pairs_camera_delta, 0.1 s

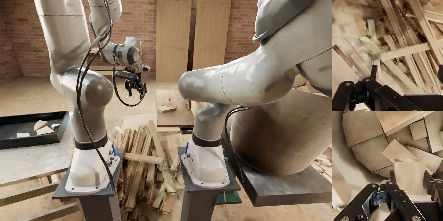R 450 -154 712, -3 88 47, -27 44 -86, 42. L -186 -78 1022, -4 88 47, -86 -27 43, 87. Camera 599, 4 -88 -46

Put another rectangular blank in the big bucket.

R: position x=+0 y=-1 z=-2 rotation rx=-0.1 ry=+0.2 rz=-0.1 grip=-40 | L: position x=+31 y=+3 z=+14 rotation rx=-0.5 ry=+2.4 rz=+0.8 grip=+1
